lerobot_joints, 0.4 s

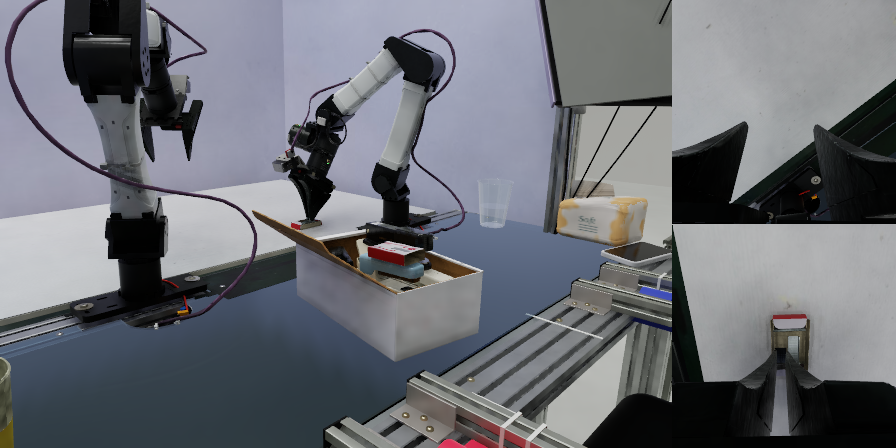R joints 19 73 34 -39 -30 -66, 174 -191 35, 1 52 -85, 100 -3 -1, 10. L joints -35 68 69 -54 6 6, 224 136 207, 42 -41 -81, -68 -73 1, 70. Camera -767 615 331, 70 -67 -25, -69 -72 0
{"right_j1.pos": 19.3, "right_j2.pos": 72.5, "right_j3.pos": 33.8, "right_j4.pos": -39.4, "right_j5.pos": -30.1, "right_j6.pos": -65.6, "right_grip.pos": 11, "left_j1.pos": -35.3, "left_j2.pos": 68.1, "left_j3.pos": 68.7, "left_j4.pos": -54.2, "left_j5.pos": 6.3, "left_j6.pos": 6.1, "left_grip.pos": 74}

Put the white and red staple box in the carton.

{"right_j1.pos": 19.3, "right_j2.pos": 72.5, "right_j3.pos": 33.8, "right_j4.pos": -39.4, "right_j5.pos": -30.1, "right_j6.pos": -65.6, "right_grip.pos": 0, "left_j1.pos": -7.7, "left_j2.pos": 72.4, "left_j3.pos": 69.5, "left_j4.pos": -50.0, "left_j5.pos": 2.6, "left_j6.pos": 1.6, "left_grip.pos": 74}
